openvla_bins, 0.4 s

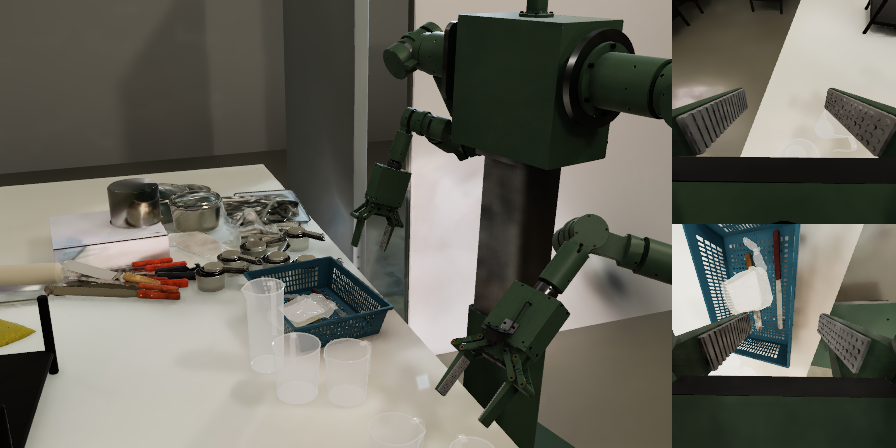R 84 60 1823, -29 94 18, 84 15 52, 79. L 186 277 1059, -62 77 -14, -53 -28 80, 85. Base. Camera 862, 0 -94 -34

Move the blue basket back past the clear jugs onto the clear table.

125 144 138 128 132 128 126 128 128 128 128 128 128 255 128 128 128
